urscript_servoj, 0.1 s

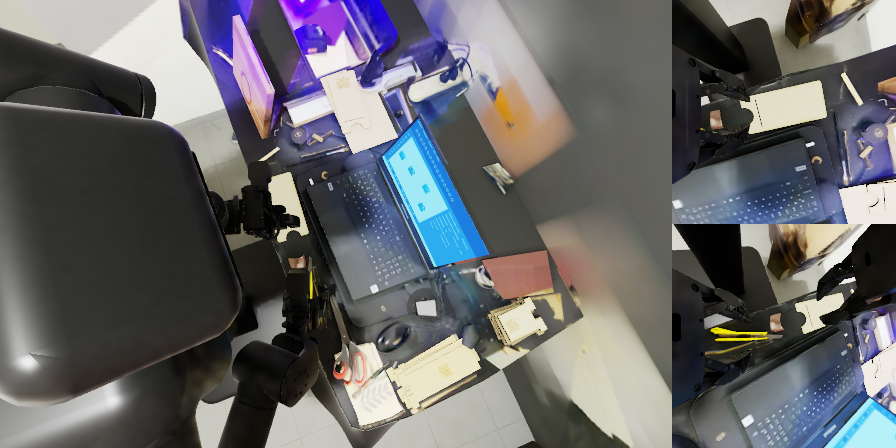R joints 23 -30 47 -127 28 56 29, 137 -26 52, 16 42 -89, 94 -35 0, 55. L joints 47 2 -13 -127 74 2 69, 133 163 60, 13 7 -99, 95 -28 11, 44. Camera 200 -84 944, 8 22 -97, 94 -35 0
servoj([0.4002, -0.5170, 0.8118, -2.2242, 0.4888, 0.9805, 0.5149]) # right
rq_move(105) # right
servoj([0.8278, 0.0322, -0.2275, -2.2174, 1.2843, 0.0340, 1.2051]) # left
rq_move(136) # left

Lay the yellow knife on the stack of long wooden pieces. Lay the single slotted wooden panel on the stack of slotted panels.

rq_move(108) # right
servoj([0.7980, 0.0206, -0.2555, -2.1821, 1.3199, -0.0459, 1.2525]) # left
rq_move(140) # left
